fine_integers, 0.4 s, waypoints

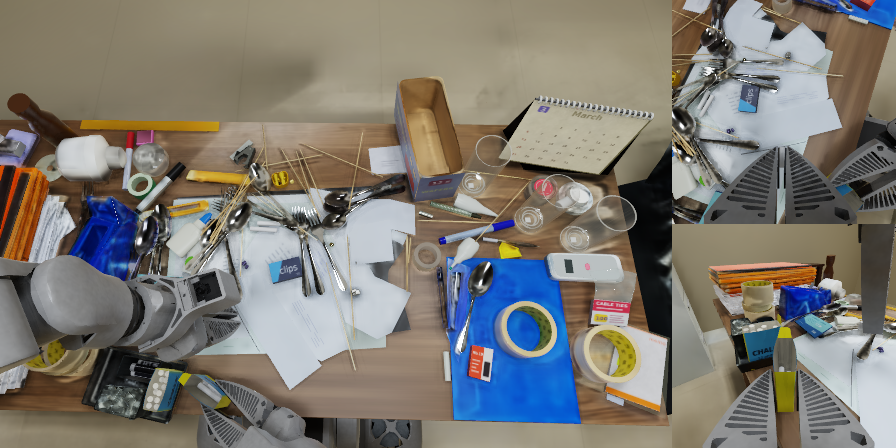R 381 125 48, 44 77 -47, 86 -50 0, 30. L 495 100 112, 10 -23 -97, -92 -38 0, 7. Camera 404 -78 812, 34 2 -94, 3 -100 -1
38076,12528,4820,-20120,-11556,-12106,2995,49509,10044,11169,24819,-16601,3239,700

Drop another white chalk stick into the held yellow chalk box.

38075,12525,4816,-20115,-11571,-12106,2839,44951,11507,13242,20737,-20946,2756,134
